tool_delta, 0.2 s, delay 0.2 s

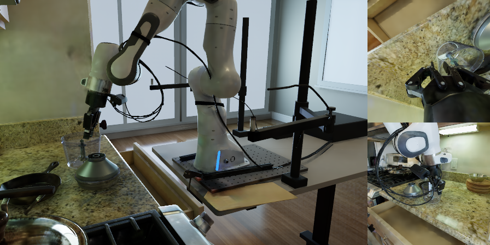R -356 324 1080, -26 96 -10, 2 -10 -100, 36. Camera 416, 0 25 97, 100 0 0

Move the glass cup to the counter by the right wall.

R498500499500500500496
